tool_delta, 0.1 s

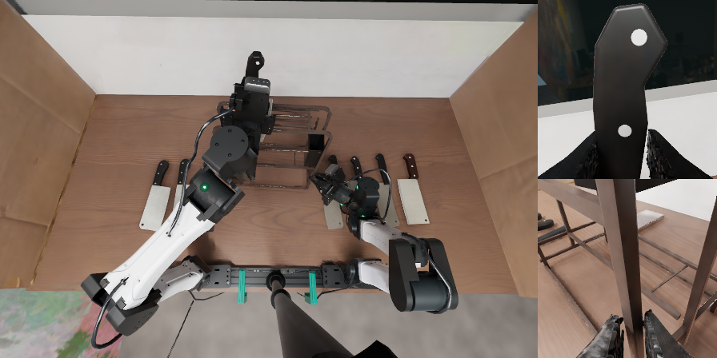R 163 759 320, -72 26 65, 67 0 74, 11. L -29 385 364, 10 -14 99, 99 14 -8, 29. Camera 895, 1 93 38, 100 -1 0

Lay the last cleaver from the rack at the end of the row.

R500500500500500500489 L581489502503505495471
